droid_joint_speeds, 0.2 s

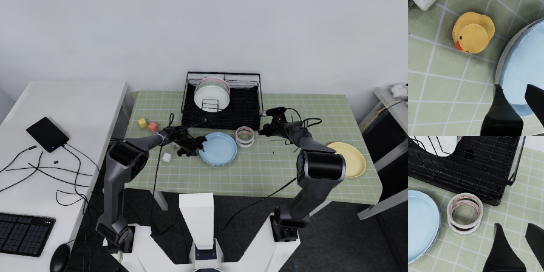R joints -10 93 -47 57 16 -73, 396 -317 153, 64 14 -75, 21 -98 0, 35. L joints -31 119 -75 -29 32 -30, 351 0 59, 13 -40 -91, 25 -87 42, 34. Camera -177 -19 978, 55 -1 -83, -6 -100 -3

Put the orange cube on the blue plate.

[0.00, 0.00, 0.00, 0.00, 0.00, 0.00, 0.64, 0.23, -0.28, 0.12, 0.09, 0.13, 0.33, 0.65]
